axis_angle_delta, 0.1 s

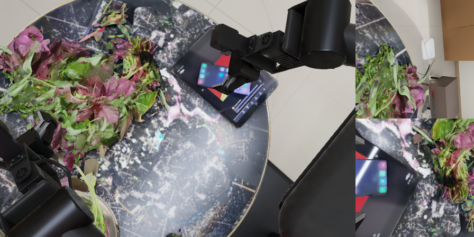R 342 -211 61, 46 26 -85, 51 -86 1, 89. L 567 218 134, 80 -13 -58, -16 -99 0, 107. Camera 200 96 898, 16 -17 -97, -73 -68 0

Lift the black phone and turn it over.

right position: -0.1 0.2 -1.6; rotation: 0.73 0.43 0.53 0.4; gripper: 9.0
